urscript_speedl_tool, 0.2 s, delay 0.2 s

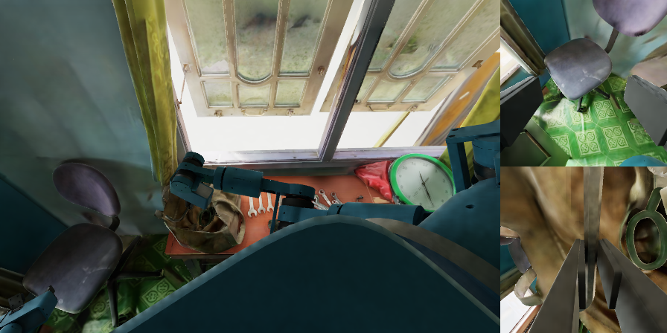R -228 783 463, -24 97 10, 89 26 -37, 11. L -649 807 150, -43 68 59, 82 2 57, 72. Base. Head -33 50. Camera 874, 0 77 64, 100 0 0

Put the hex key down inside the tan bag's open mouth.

speedl(in_tool([0.033, 0.001, 0.000, -0.02, 0.07, -0.03]), a=5) # right
rq_move(150) # right
speedl(in_tool([0.000, 0.000, 0.000, 0.00, 0.00, 0.00]), a=5) # left
rq_move(0) # left
set_base([0.000, 0.000, 0.00])
set_head([0.00, 0.00])
